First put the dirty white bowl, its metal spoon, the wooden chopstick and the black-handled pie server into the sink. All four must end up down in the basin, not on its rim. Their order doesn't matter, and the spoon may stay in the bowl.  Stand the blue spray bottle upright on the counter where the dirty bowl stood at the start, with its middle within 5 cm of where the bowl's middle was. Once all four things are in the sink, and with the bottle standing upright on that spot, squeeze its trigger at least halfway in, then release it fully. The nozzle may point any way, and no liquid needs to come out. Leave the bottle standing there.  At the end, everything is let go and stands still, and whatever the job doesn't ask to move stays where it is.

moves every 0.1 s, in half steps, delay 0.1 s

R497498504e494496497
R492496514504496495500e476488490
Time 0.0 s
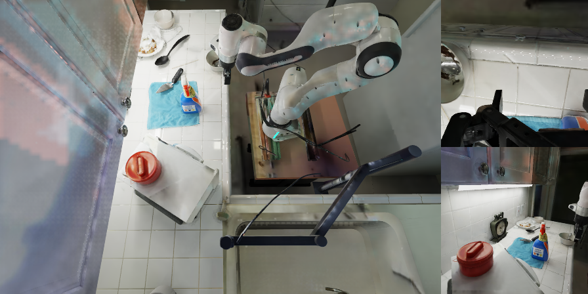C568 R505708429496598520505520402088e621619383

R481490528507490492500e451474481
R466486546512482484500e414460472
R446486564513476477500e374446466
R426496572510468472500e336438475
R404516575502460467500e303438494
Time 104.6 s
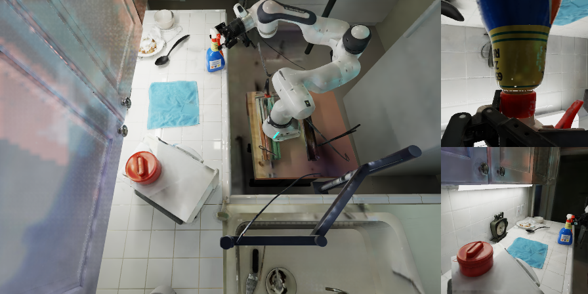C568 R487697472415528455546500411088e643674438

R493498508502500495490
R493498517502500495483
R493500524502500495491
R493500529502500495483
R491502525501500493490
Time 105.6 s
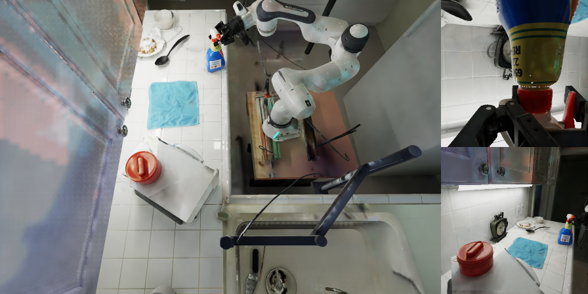C568 R486696476414528457545500411054e642674439

R501506502503496496493
R501506502
R501506502
R501506502
R501506502
R501506502
R501506502
R501506502
R502506504
R502506504
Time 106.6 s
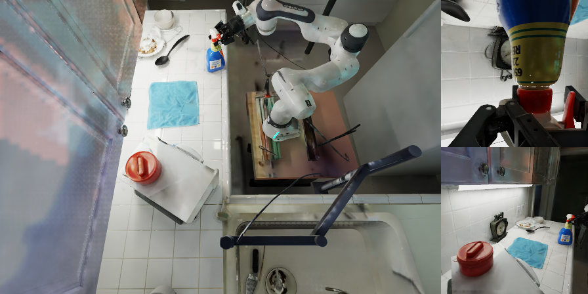C568 R486696476415529456546500411054e642674440

R501506502
R501506502
R504506498499502498514
R508506493
R508504489499502498512
R508502486
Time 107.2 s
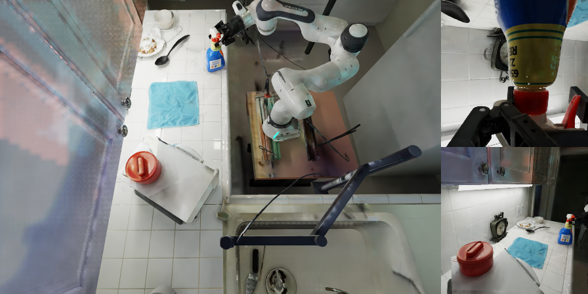C568 R486697475416530455547501412066e642674440

R509500484497504499508
R508498482497504499510
R510498485496504500520
R511494494496506500511
R524492507496504502510
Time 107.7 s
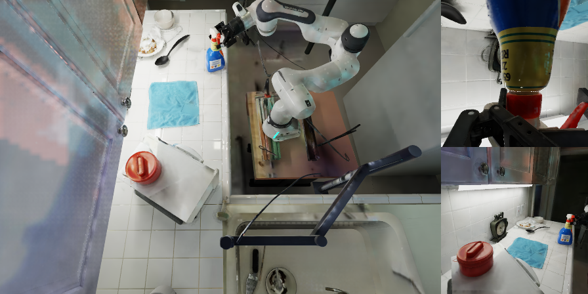C568 R487698474416530455548501412083e642674439

R535490515496500502500
R553488526496496502500
R563484536497492504500
R564480538498490505500
R559476536498486508500
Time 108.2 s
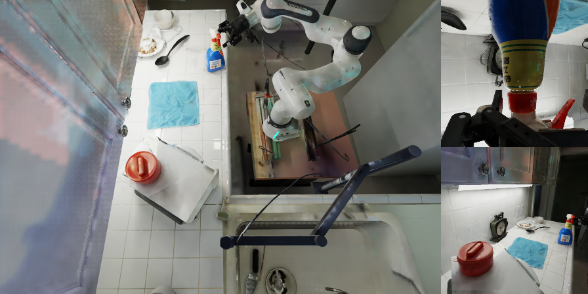C568 R495698478418532453550500413088e644674437

R544472526498486508500
R531472519496488509500
R509474509496492509500
R496478500496496509500
R488480495496498509500e494496506
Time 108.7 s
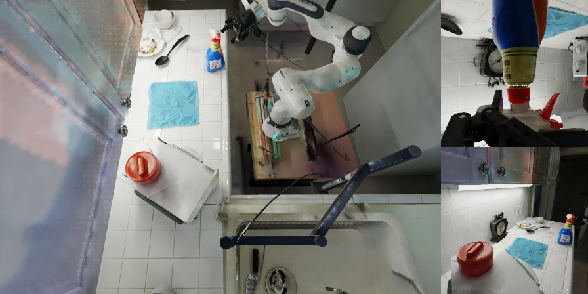C568 R503698483422533447556499417088e644674437

R489480492496498509500e497496504
R493480495496498509500
R494480497496500509500
R495480498496500509500
R495480498496500509500
R495480498496500509500
R494480497495500507500
R495480496495500507500
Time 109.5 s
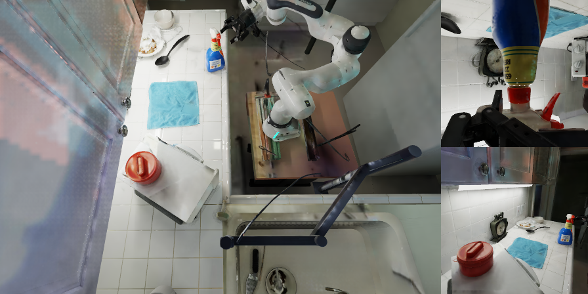C568 R502698482422533447556499417088e643674438

R496484497497500506500
R496484497497500506500
R496484497497500506500
R496484497497500506500
R496486497497500506500
R496486497497500506500
R496488497
